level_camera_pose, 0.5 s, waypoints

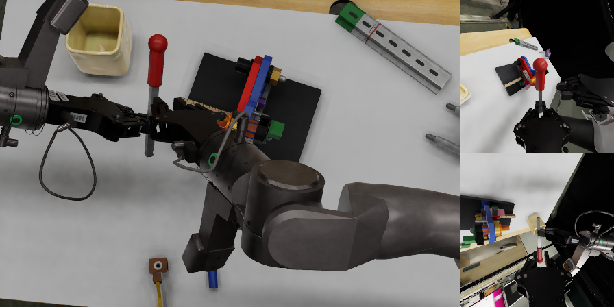R -73 827 230, -46 67 58, -87 -47 -14, 20. L -107 886 223, 83 56 -2, 44 -68 -58, 8. Camera 1087, 0 98 20, 100 0 0
R482707307454567558413453486020 L473722306583556498544432442008

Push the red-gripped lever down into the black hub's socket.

R488709307456570557427435523020 L474721306583555498544432442000
